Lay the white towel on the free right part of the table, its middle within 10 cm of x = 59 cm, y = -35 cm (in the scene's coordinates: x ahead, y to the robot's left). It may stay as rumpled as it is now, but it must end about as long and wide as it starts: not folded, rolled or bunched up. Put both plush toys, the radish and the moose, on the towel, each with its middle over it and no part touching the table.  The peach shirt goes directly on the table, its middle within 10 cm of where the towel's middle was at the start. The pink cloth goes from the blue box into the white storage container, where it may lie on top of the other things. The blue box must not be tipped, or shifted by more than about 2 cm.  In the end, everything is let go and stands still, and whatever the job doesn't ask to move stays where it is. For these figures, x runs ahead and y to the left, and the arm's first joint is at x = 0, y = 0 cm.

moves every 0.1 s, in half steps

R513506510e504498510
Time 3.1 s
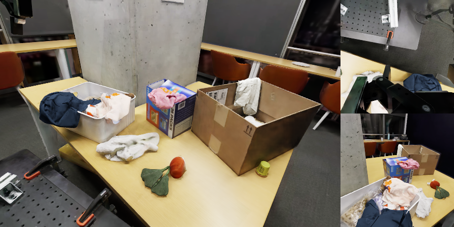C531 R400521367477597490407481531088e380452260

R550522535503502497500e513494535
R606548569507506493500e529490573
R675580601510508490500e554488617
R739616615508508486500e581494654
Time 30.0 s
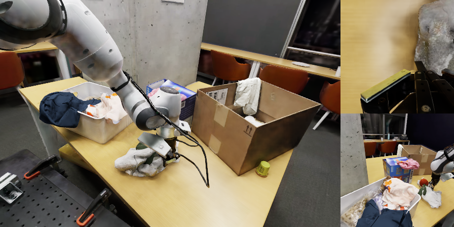C531 R506648387501600499422502563000e431508337

R552512458504494504500
R541510470504494504500
R546512464504494504500
R550512460503494506500
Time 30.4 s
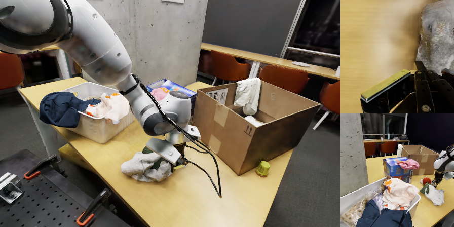C531 R515648381502600499422502563000e436509334

R539512468503494506500
R548512463503494506500
R552512458503494506500
R542512468503494506500
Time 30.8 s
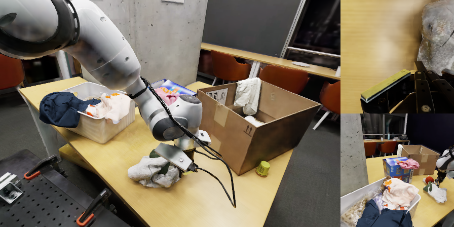C531 R524648374502600499423502563000e440510331

R548512463503494506500
R553512460503494506500
R541512470503494506500
R548510465503494506500
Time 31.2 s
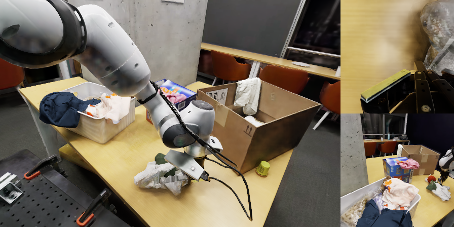C531 R532649366502600499423502563000e445513328

R555506464503492506500
R543504475503492506500
R552502470504494504500
R558502467504494504500
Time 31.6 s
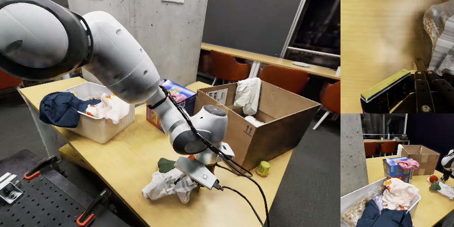C531 R540650359502600498423503563000e449516324

R545502477504494504500
R542504480504494504500
R538504484504492504500
R535504487504492504500
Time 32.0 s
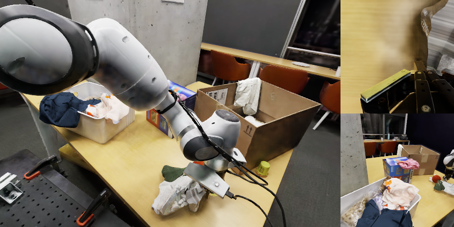C531 R547650354502600498423502563000e452519320

R534502488504492504500
R525484494504494504500
R517466500504494504500
R507424507504494504500
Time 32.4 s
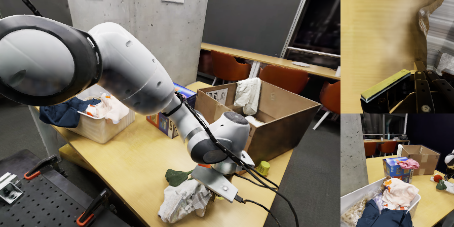C531 R552648351502600499423503563000e454520318

R499386510503494506500
R485348510503488506500
R470324507503482506500
R460364503503484508500
